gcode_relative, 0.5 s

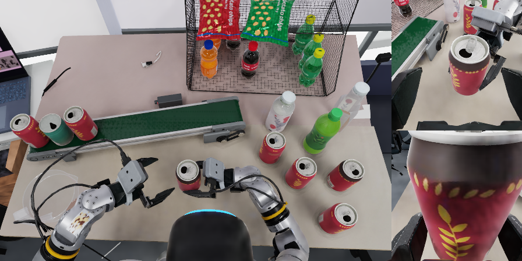R 257 59 105, 1 97 -22, 100 -1 1, 66. L 230 113 210, 53 -75 -40, -83 -55 -7, 81. Camera 10 -6 853, 47 6 -88, 4 -100 -4

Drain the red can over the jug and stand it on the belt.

T1 G91 G1 X11.9 Y13.2 Z21.6 A-0.8 B-3.7 C-0.4 S49.6
T2 G91 G1 X0.0 Y0.0 Z0.0 A0.0 B0.0 C0.0 S81.6
